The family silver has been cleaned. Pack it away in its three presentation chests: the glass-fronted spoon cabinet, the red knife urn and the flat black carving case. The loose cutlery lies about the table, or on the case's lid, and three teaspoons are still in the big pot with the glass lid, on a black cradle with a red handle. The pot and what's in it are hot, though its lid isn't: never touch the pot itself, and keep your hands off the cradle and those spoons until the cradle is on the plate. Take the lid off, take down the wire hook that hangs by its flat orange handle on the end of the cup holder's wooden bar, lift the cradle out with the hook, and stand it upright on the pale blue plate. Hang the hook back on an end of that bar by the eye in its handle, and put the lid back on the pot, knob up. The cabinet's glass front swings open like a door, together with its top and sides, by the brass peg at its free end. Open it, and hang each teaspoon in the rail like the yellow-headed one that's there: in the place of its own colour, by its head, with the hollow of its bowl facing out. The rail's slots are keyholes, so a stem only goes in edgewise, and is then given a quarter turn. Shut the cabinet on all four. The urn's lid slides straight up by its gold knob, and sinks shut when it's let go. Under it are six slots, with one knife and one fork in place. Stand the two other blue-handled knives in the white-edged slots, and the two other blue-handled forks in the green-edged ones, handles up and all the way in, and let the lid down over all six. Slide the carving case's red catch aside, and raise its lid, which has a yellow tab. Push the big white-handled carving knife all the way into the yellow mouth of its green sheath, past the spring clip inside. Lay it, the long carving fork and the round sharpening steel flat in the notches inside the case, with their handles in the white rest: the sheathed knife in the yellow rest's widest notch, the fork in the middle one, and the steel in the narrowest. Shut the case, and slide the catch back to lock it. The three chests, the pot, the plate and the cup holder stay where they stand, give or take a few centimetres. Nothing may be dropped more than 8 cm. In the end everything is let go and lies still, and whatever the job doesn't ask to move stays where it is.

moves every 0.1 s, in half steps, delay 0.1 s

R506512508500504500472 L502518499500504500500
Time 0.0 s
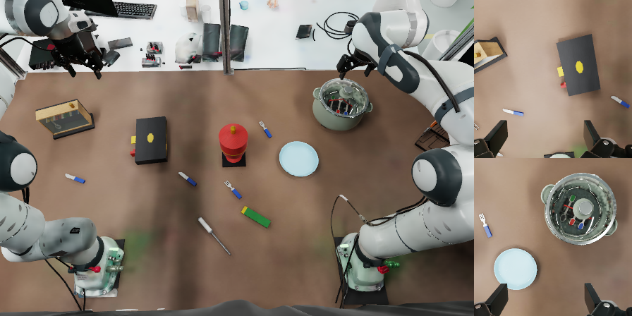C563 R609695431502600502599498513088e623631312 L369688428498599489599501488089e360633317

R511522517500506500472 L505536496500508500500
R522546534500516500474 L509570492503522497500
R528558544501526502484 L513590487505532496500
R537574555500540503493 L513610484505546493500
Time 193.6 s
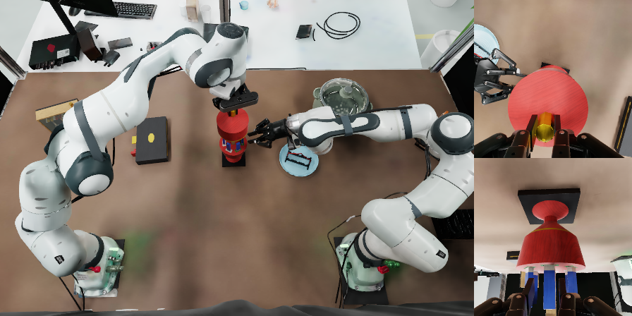C563 R518755404413549500501501400031e664678355 L497707402501600500405500469023e401654332

R527434496 L500530500
R502412496 L500554500
R500406497 L500564500
R505426496 L500570500
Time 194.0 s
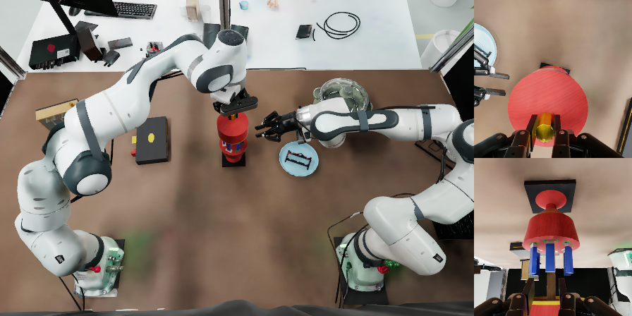C563 R520738404413549500501501400031e670671347 L497717402500600500405500470023e400653332

R507452497 L500570500
R502482499 L500566500
R499494498 L500564500
L500552500
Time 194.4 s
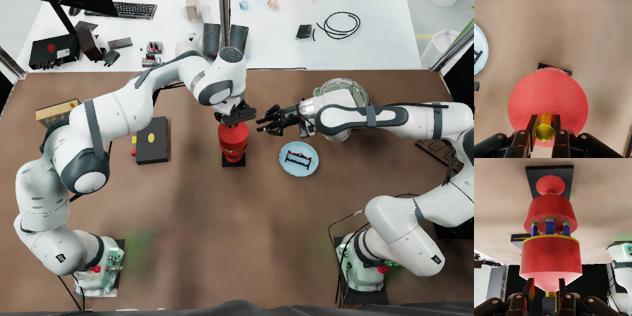C563 R521732403413549499501501400031e670667343 L496731402500600500405500470023e399653333

L500542500
L500528500
L502524499
L503516500
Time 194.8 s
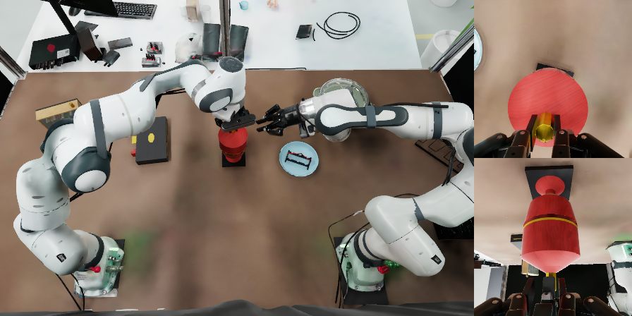C563 R521732403413549499501501400031e670666343 L496737402500600500405500470023e399653334

L501508502
hold
hold
hold
L500500500500500500528
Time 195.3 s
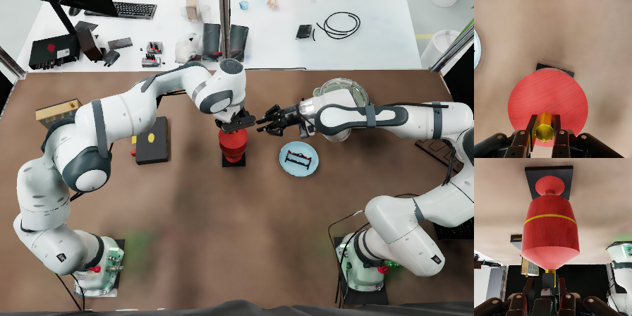C563 R521732403413549499501501400031e670666343 L496738402500600500405500470023e399653334

L502500499500500500528
L502500499500500500528
L500500503500500500519
L500484503500500500510
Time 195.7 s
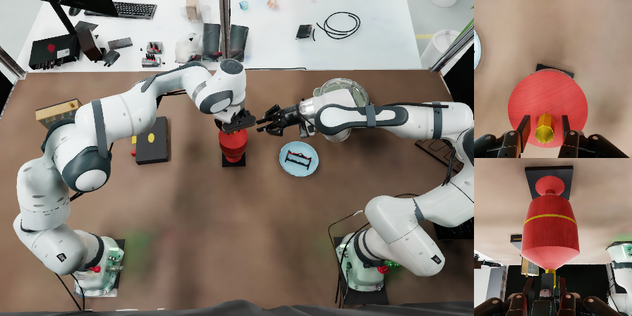C563 R521732403413549499502501400031e670666343 L496738402500600500405500470049e399653334

L501466502
L502428499
L499402498
L497388500
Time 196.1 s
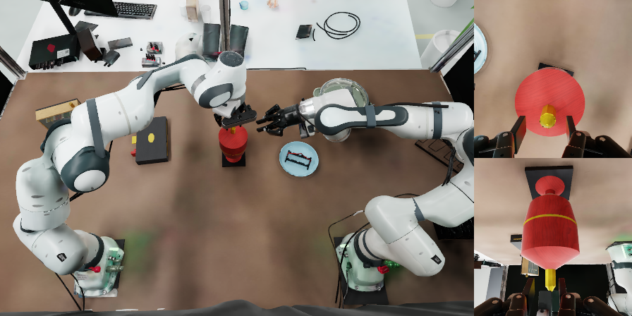C563 R521732403413549499502501400031e670666343 L497725402501600500405501469051e399653334

L499396498
L502428499
L503454500
L506484501
